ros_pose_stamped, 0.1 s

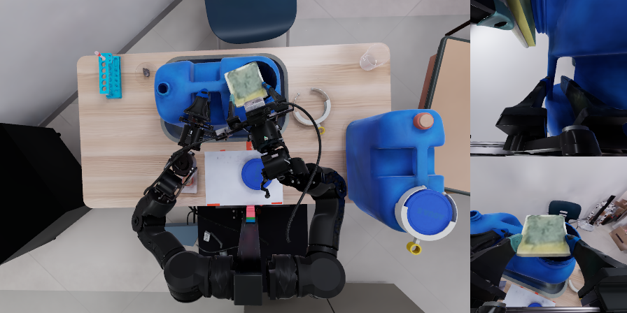R 443 -1 451, 89 29 -34, 32 -95 4, 72. L 456 109 393, 95 -31 -3, -3 -1 -100, 16. Camera 304 0 1214, -2 5 -100, -3 -100 -4
right_pose: {position: {x: 0.4432, y: -0.0011, z: 0.4513}, orientation: {x: -0.807, y: -0.146, z: -0.568, w: 0.075}}
right_gripper: {position: 0.0719}
left_pose: {position: {x: 0.4555, y: 0.1089, z: 0.3935}, orientation: {x: -0.427, y: 0.576, z: -0.570, w: 0.401}}
left_gripper: {position: 0.0164}

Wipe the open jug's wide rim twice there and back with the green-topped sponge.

right_pose: {position: {x: 0.4342, y: 0.0102, z: 0.4454}, orientation: {x: -0.814, y: -0.189, z: -0.546, w: 0.064}}
right_gripper: {position: 0.0310}
left_pose: {position: {x: 0.4536, y: 0.1043, z: 0.3868}, orientation: {x: -0.428, y: 0.587, z: -0.566, w: 0.390}}
left_gripper: {position: 0.0000}
